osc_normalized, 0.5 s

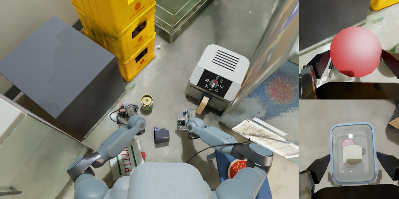R 475 -197 48, 36 4 -93, 10 -99 -1, 91. L 529 208 150, 57 32 -76, 46 -89 -3, 92. Camera 74 31 1449, 37 2 -93, 2 -100 -1

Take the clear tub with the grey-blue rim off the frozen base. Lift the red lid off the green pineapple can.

[0.000, 0.004, 0.004, -0.007, 0.004, -0.006, -1.00, 0.002, 0.004, 0.002, 0.000, 0.000, 0.000, -0.62]
